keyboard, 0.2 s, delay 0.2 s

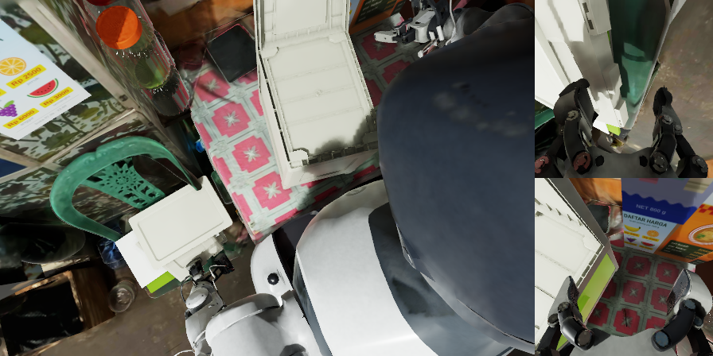R 296 672 515, -56 58 59, 73 0 69, 120. L -250 1234 -113, -24 90 37, 48 44 -76, 78. Camera 1072, 0 98 19, 100 0 0

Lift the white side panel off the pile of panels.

L> d4 s4 x2
